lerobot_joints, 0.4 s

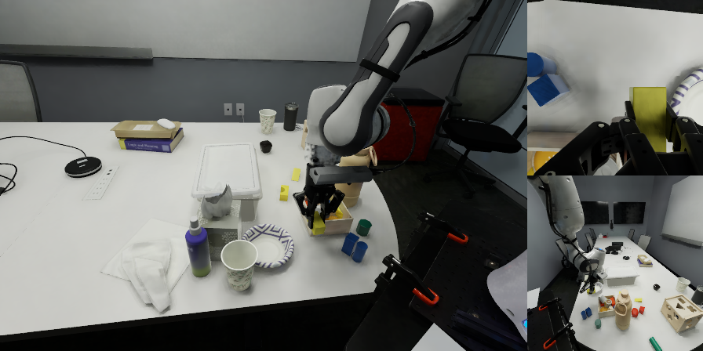R joints -26 32 25 -139 -8 156 35, 409 55 115, -22 19 -96, 55 84 4, 29. Camera 178 515 605, 56 -60 -57, -71 -71 4
{"j1.pos": -26.4, "j2.pos": 32.4, "j3.pos": 24.9, "j4.pos": -138.9, "j5.pos": -8.4, "j6.pos": 156.1, "j7.pos": 35.4, "grip.pos": 33}

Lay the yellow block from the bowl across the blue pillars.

{"j1.pos": -28.3, "j2.pos": 25.3, "j3.pos": 18.7, "j4.pos": -151.2, "j5.pos": -27.2, "j6.pos": 157.8, "j7.pos": 18.1, "grip.pos": 0}
